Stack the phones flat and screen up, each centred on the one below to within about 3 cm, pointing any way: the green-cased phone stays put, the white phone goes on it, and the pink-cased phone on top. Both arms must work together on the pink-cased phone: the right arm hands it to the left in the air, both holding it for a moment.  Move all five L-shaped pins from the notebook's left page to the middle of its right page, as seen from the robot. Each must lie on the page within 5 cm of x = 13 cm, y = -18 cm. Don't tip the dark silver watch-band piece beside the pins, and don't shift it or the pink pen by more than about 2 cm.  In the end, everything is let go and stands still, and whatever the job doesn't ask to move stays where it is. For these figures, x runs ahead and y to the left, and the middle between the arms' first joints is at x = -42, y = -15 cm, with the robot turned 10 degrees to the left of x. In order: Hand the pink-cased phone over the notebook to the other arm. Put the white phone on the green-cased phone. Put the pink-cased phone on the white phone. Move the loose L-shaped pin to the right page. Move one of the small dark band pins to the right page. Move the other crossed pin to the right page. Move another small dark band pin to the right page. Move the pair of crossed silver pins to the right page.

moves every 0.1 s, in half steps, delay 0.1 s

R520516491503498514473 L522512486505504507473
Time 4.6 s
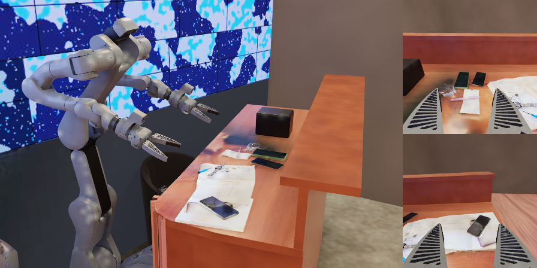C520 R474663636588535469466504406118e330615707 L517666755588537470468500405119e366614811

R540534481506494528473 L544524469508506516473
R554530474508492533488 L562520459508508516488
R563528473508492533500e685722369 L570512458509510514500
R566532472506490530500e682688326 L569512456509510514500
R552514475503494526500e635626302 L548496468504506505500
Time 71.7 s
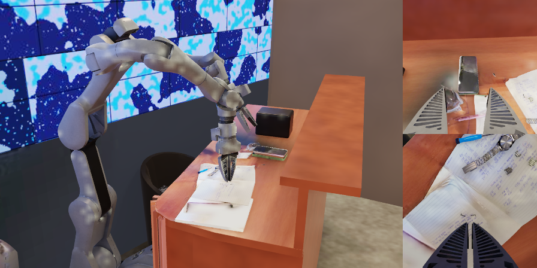C520 R528699651504599489584503555008e460573625 L563679752553581476459499409095e470600838

R526496571498476501500
R514502546498486501500
R513504548498486501500
R519502559498482501500
R523502575499478503500
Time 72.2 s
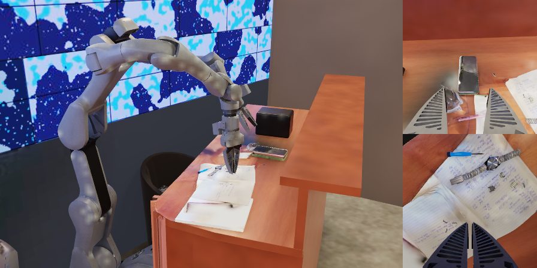C520 R534697665506599488574504567008e466574634 L563679752553581476459499409095e470600838

R513504548499486503500e516522532
R511504549498484501500
R517504560498480501500
R521502575498478501500
R511504549499486503500
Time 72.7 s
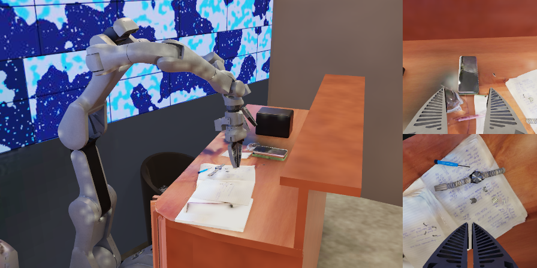C520 R539697680507599488563505578008e470579644 L563679752553581476459499409095e470600838

R511504549499486503500
R518502555498482501500
R517502564498480501500
R510504552498484501500
R505504532501492502500
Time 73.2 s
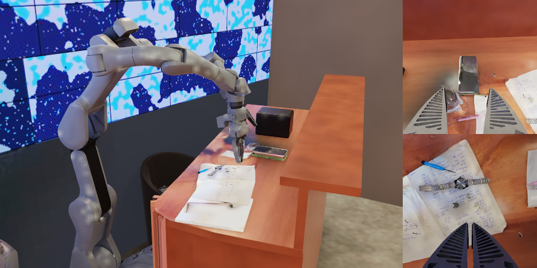C520 R544697692508599487552507585008e473585656 L563679752553581476459499409095e470600838

R504506524501492502500
R506510523500492500500
R503512526498492501500
R502510523498492501500
R502508518500492500500
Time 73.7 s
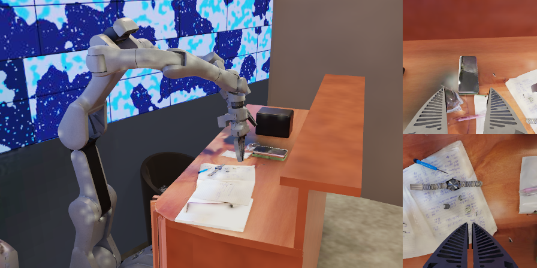C520 R546698698509599487546508588008e473590663 L563679752553581476459499409095e470600838

R501506515
R502506512501496502500
R503506514
R501506515500496500500
R500506513500494500500
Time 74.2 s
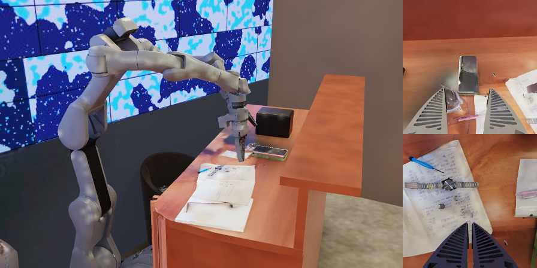C520 R546700701509599487543508590008e473594667 L563679752553581476459499409095e470600838

R500502506
R499502503
hold
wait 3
R496524501500504500500
R494548500500508500500
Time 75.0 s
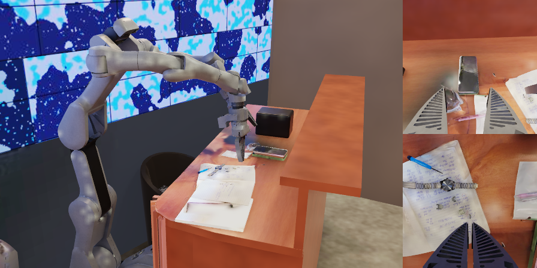C520 R546701702509599488541508591008e473595668 L563679752553581476459499409095e470600838

R495540498500506500500
R495522498
R501512496
R500510494
R501506496
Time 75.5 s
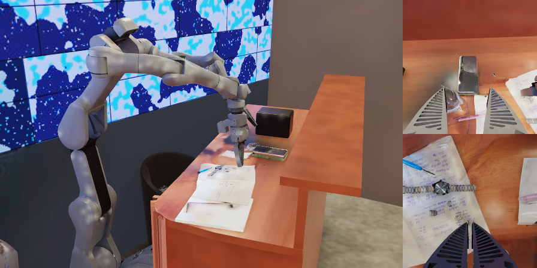C520 R546707703509599488544507590008e472599670 L563679752553581476459499409095e470600838

R499504496
R499504496
R500504494
R502504493
R501504496
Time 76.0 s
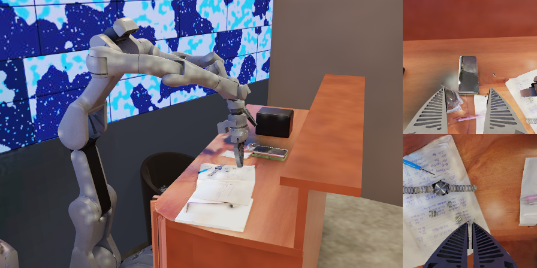C520 R546707702508599488544507590008e472600670 L563679752553581476459499409095e470600838

R501504497
Re497514499
R497504499
R496504499500502500491
R497502497500502500491
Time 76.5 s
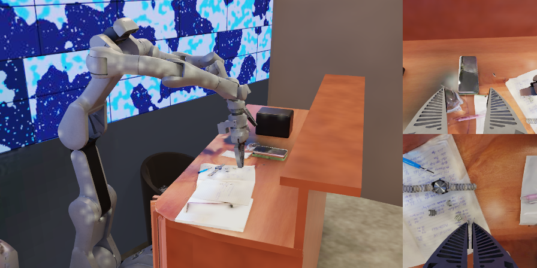C520 R546708703509599488544507590004e471601670 L563679752553581476459499409095e470600838

R500500500
R500500500
R497502503
R497502503
hold
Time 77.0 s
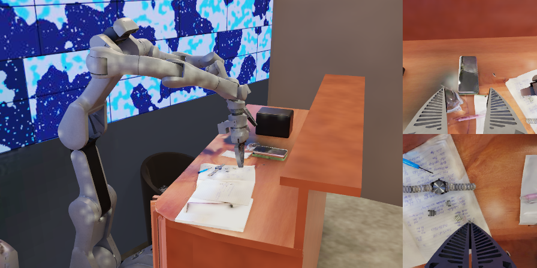C520 R546708702509599487544507589000e471602671 L563679752553581476459499409095e470600838

R497494499e504484482
R494488496e507476472
R498480484e507472461
R506474470
R508470469
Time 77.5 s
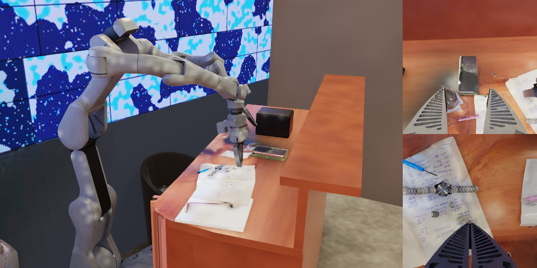C520 R545706701508599488544508590000e472599667 L563679752553581476459499409095e470600838

R508466476
R507476489
R506488498
R501494504
R501496504
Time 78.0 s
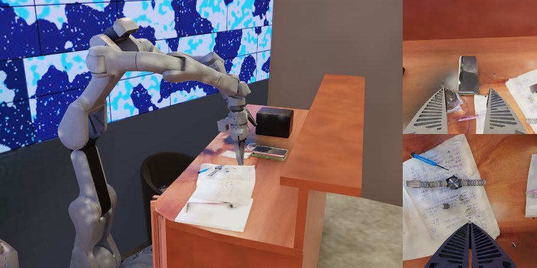C520 R546702696509599487544508590000e473594663 L563679752553581476459499409095e470600838

R501496504
R503496503
R503496503
hold
hold
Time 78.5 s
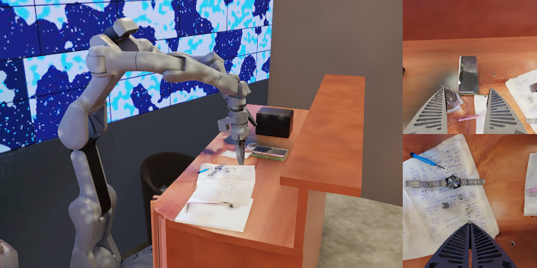C520 R546702697509599487544508589000e473594662 L563679752553581476459499409095e470600838

hold
R496498489
R494494477
R495492463
R495494457
R492496437
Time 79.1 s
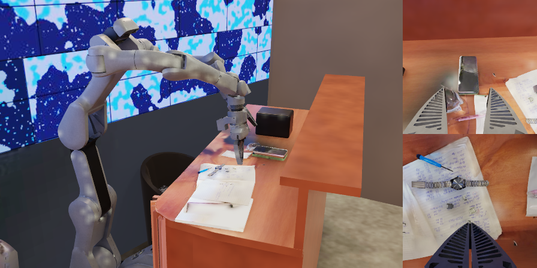C520 R544701694508599488544507590000e473591657 L563679752553581476459499409095e470600838

R488498421
R494498436
R492498437
R489500428
R492500431
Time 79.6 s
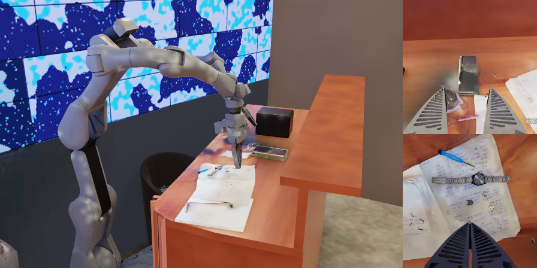C520 R541700681508599489544507590000e471585646 L563679752553581476459499409095e470600838

R491500433
R485502424
R488500432
R489500434
R486502426
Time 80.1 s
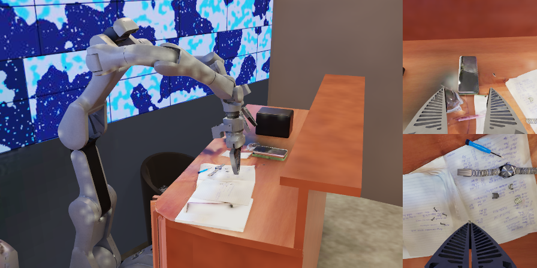C520 R538700666509599488544507589000e467581636 L563679752553581476459499409095e470600838

R486502433
R485500435e474498458
R482502428e470500453
R485502442
R488512455
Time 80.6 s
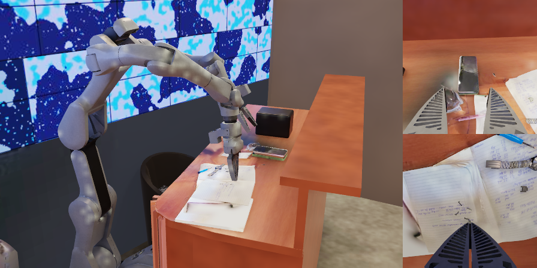C520 R535700651509599488544507589000e462579627 L563679752553581476459499409095e470600838

R490522455
R490520467
R491516480
R494512489500498500514
R494510489500498500509
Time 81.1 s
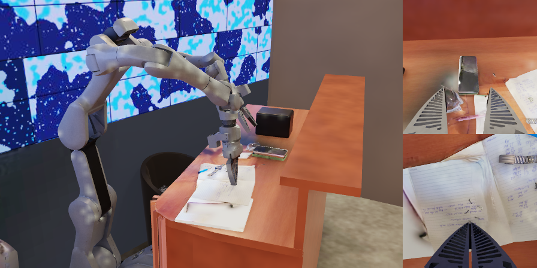C520 R534702646510599488544506590001e460580624 L563679752553581476459499409095e470600838

R493508492498500501507
R493508492
R495506491
R495506491
R488482483
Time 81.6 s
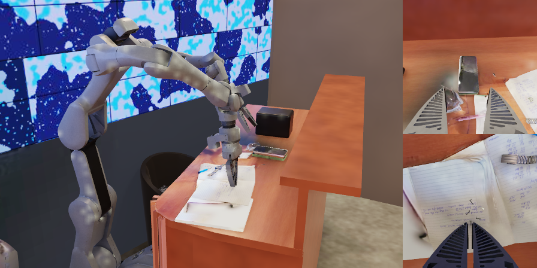C520 R534703645510599488544506590008e459579623 L563679752553581476459499409095e470600838

R478460476
R476438468506508504500
R471432468511516507500
R474438469514520510510
R477444472515522512510e480500480
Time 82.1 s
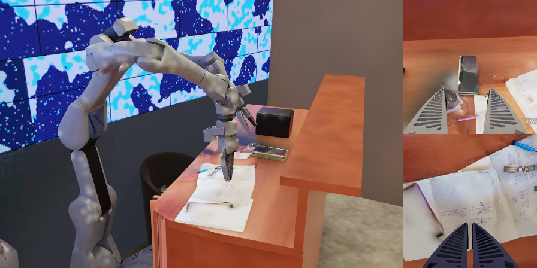C520 R527692640504600492549505587010e454574618 L563679752553581476459499409095e470600838

R478446474516524514512e484506485
R477450478517524513507
R477450478517524513510
R478448480517524513507
R490470489511514507500
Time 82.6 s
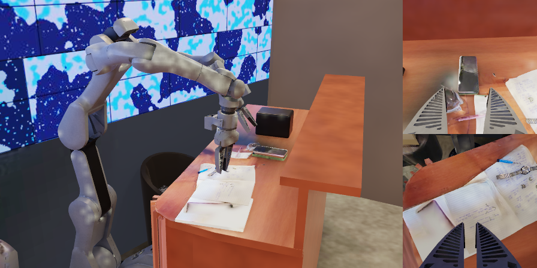C520 R520680633492599506566501575026e451574614 L563679752553581476459499409095e470600838

R501490497504504501500e501492502
R502498506e503490503
R503494503
R504494505
R503496503
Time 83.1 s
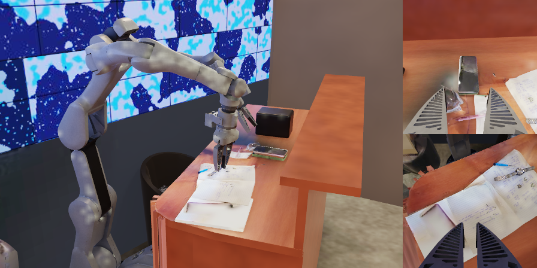C520 R519678632490599510569500573027e450574614 L563679752553581476459499409095e470600838

R503498503
hold
hold
hold
hold
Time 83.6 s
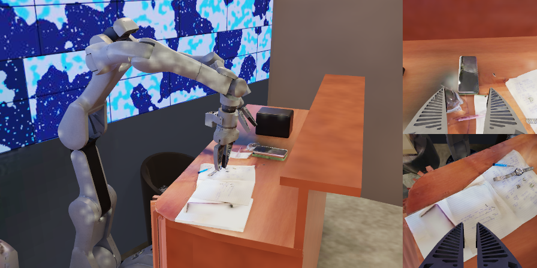C520 R519677632490599510569499573027e450573614 L563679752553581476459499409095e470600838

hold
hold
hold
hold
hold
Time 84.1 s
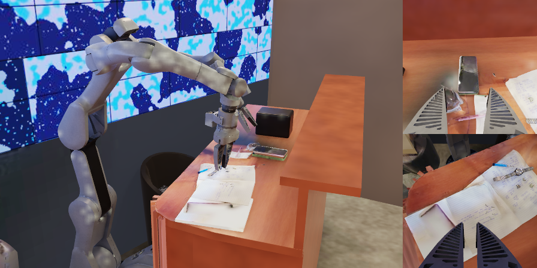C520 R519677632490599510569499573027e450573614 L563679752553581476459499409095e470600838

hold
hold
hold
hold
hold
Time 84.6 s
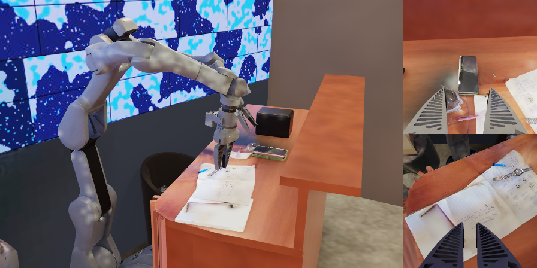C520 R519677632490599510569499573027e450573614 L563679752553581476459499409095e470600838

done
